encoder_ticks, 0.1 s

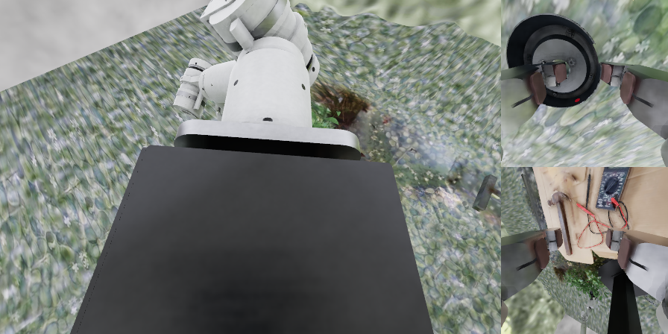R joints 68 75 85 87 10 53 31, 538 -311 868, 32 27 -91, -70 -58 -42, 101. L joints -37 -63 81 -57 -85 24 71, -204 761 46, 0 1 -100, -9 -100 -1, 61. Torso joints 20. Base. Head 95 62. Camera -4 64 1229, -4 47 -88, 100 9 0
2816,2900,3012,3036,2158,2656,2403,101,1627,1332,2969,1405,1084,2316,2858,61,20,0,0,2048,3129,2753

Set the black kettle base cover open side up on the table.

2816,2900,3012,3036,2158,2656,2404,101,1644,1336,2970,1383,1094,2313,2837,61,20,0,0,2048,3128,2753
